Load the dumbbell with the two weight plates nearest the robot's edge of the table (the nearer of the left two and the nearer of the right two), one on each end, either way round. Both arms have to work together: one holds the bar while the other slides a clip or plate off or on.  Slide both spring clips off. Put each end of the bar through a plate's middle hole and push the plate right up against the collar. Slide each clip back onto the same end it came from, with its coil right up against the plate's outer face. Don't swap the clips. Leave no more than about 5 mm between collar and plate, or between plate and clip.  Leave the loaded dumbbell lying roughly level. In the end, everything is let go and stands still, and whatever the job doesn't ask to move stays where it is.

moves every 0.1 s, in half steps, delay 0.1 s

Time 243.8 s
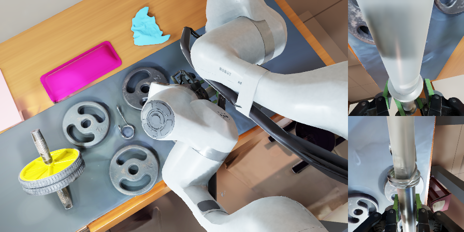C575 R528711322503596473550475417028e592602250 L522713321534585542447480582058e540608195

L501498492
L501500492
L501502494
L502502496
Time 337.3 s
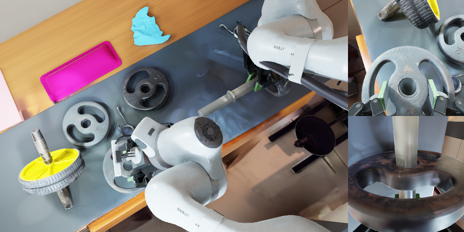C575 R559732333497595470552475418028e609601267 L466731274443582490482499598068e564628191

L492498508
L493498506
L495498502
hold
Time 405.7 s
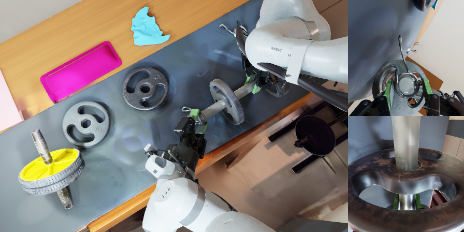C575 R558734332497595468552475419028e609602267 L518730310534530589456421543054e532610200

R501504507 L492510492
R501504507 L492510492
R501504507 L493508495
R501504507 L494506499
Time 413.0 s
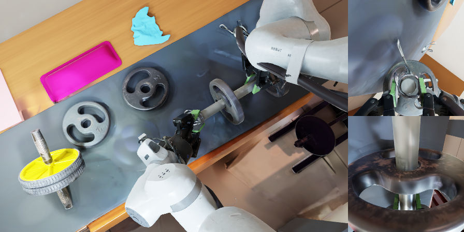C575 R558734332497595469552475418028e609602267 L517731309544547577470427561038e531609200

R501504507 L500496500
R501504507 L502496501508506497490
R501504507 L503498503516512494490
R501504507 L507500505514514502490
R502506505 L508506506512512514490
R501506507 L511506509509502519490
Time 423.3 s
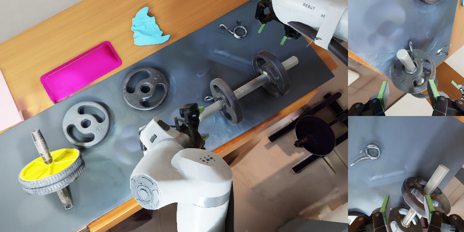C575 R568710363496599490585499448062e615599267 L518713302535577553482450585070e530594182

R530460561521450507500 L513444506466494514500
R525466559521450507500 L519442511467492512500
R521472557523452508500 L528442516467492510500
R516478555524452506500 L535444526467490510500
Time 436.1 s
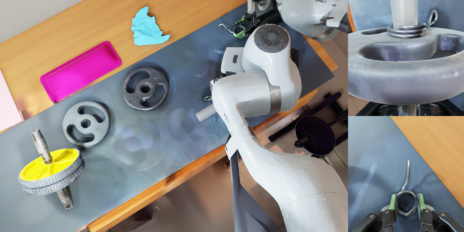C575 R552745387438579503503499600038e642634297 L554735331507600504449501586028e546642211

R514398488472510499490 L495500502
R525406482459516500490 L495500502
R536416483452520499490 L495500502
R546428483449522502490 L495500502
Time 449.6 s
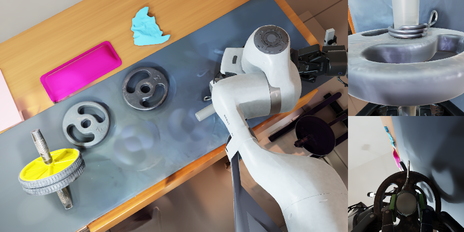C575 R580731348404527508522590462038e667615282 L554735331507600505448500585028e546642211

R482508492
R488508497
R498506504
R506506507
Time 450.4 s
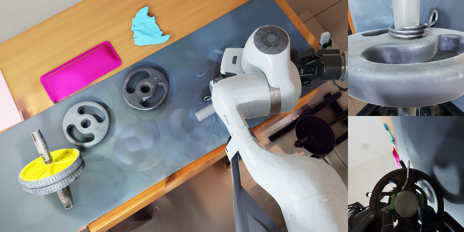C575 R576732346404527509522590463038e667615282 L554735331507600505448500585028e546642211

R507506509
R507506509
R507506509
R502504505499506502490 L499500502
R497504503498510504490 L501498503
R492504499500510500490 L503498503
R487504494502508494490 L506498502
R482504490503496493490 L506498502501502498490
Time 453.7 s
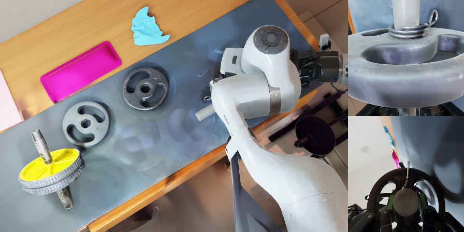C575 R574732345405529512523590463049e665613281 L554735331507600505448500585028e546642211

R533486488499494502506 L515496504
R556480487 L515496504
R579474495 L509496504502502496534
R592470498498496506500 L502496501502502496534
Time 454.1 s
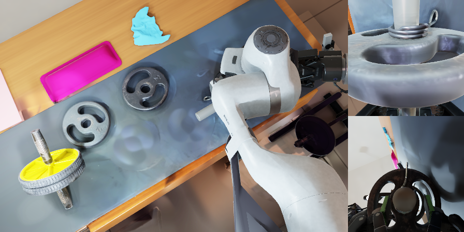C575 R578732346405530512524590464061e666612280 L554735331507600505448500585028e546642211

R574470495495496507500 L499496502502502496534
R570462493495496507500 L502496496499502497526
R568452494493494506500 L508498491497504497514
R562450492493494506500 L514496488
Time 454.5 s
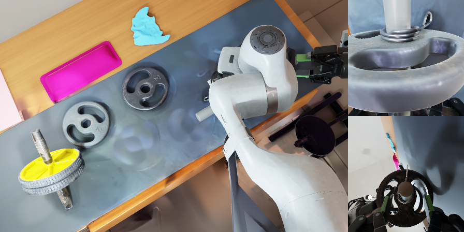C575 R591729348406530514524591465061e670610276 L552735333507600506447498585061e546642211

R557428498494494504500 L514470487
R549410503494494504500 L511442485
R543394506494494504500 L507416483
R541386507495494502500 L503396477
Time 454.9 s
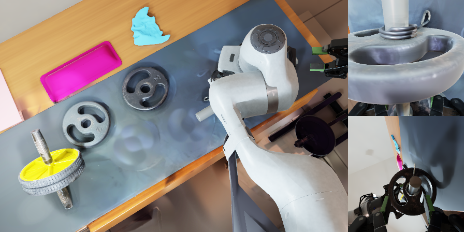C575 R599721351406529515523591465061e670605271 L552733333508599507448498585062e545641211

R541384507495494502500e466442446 L501390472494502499500
R540386504495494502500 L499390467493502501500
R528418495493492501500 L498396464493502501500
R519450491492492503500 L497400462492502503500
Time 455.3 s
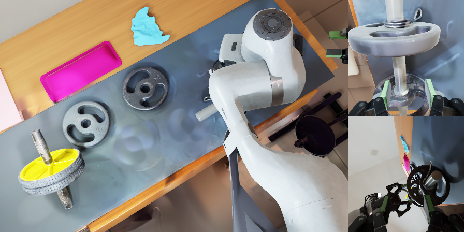C575 R605706354406529516523591465061e666598265 L552718334509599509448497585062e544635210

R509478484492492503500 L488404456492500503500
R505494483491492505500 L481412453492500503500
R503498482491492505500 L477424451490500502500
R503498482493492506500 L482448451491500501500
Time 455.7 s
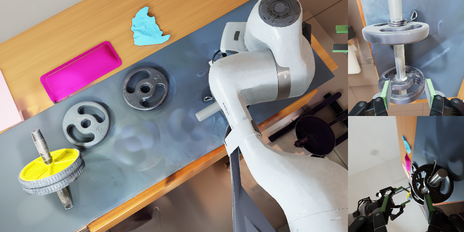C575 R606701355406531515524591465061e663595262 L550705334509599509449496586062e543629208

R506498487493494506500 L484460452491500501500
R504498495496496505500 L486466451491500501500
L488468451490502502500
R499500506 L490468452490502502500
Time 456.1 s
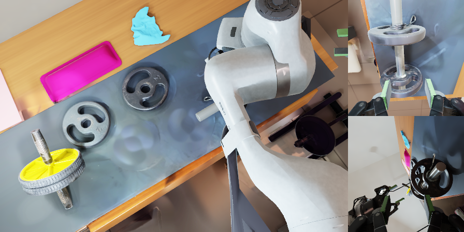C575 R606701352405530511524590463061e664595262 L548699333509599509448497585062e543625206

R499502508 L492468453491502501500
R498502506 L491472455491502501500
R498500504 L491474455491502501500
L491474455491502501500
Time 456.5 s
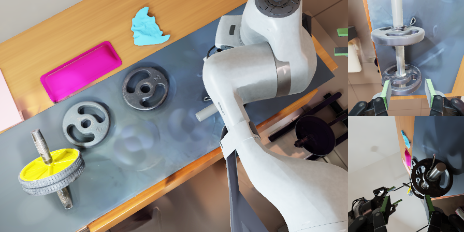C575 R607701353405529511523590463061e665596262 L546696332509599509447497585062e542624205

L493476456491504501500
L495482456491504501500
L497486457490504502500
L498490458490502502500
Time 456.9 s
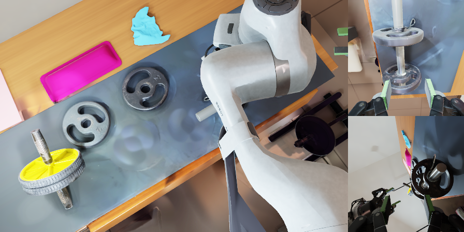C575 R606701353405528511522590463061e665596263 L545693331509599509448497585062e542622205

L500492459492502503500
L499492461493502501500
L499492461493502501500
L500492465494502499500
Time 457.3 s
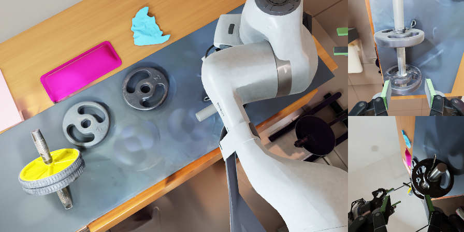C575 R606701353405528511522590463061e665596263 L545693330508599508448497585062e542621204

L500494474
L497498486
L498502495
L499504502
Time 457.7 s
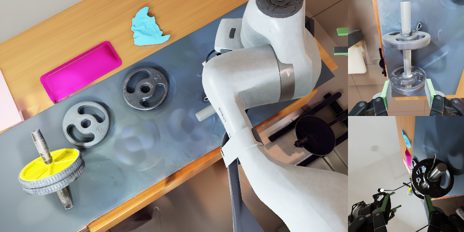C575 R606701353405528511522590463061e665596263 L545692325509599505449500586062e543619202

L499504506
L501502507
L501502507
L501502507
L501502507
L501502507
L501502507
L501502507
L501502507
L501502507
L501502507
L499502506
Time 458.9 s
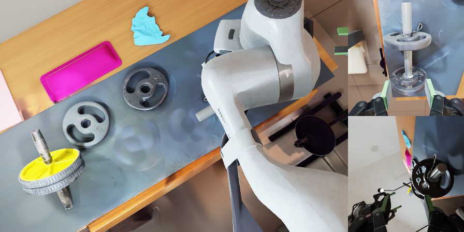C575 R606701353405528511523590463061e665596263 L545692325509599505449500586062e543618201

L499502506
L498502506
L498502506
L497500503
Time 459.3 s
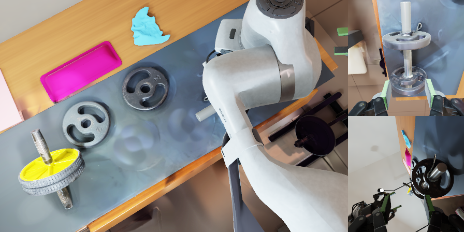C575 R606701353405528511523590463061e665596263 L546692325508599505449500586062e543619202

L497500503
hold
hold
hold
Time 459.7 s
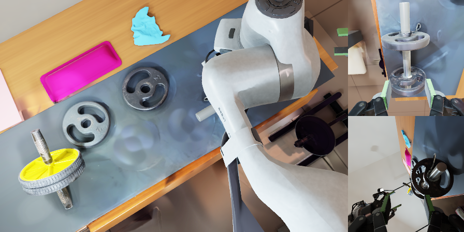C575 R606701353405528511523590463061e665596262 L545692326508600506449499586062e543619202

hold
hold
hold
hold
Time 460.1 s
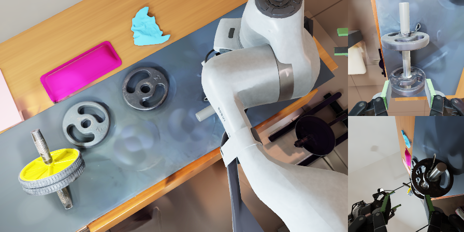C575 R606701353405529511523590463061e665596262 L545692326508600506449499586062e543619202

hold
hold
hold
hold
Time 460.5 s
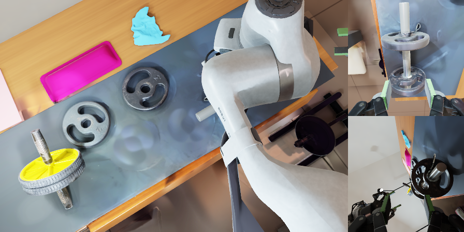C575 R606701353405529511523590463061e665596262 L545692326508600506449499586062e543619202

hold
hold
hold
hold
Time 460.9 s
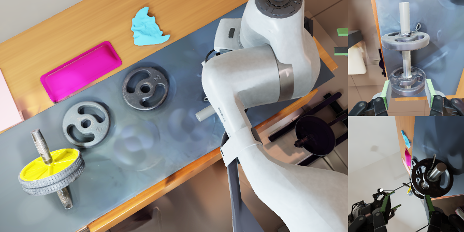C575 R606701353405529511523590463061e665596262 L545692326508600506449499586062e543619202

done
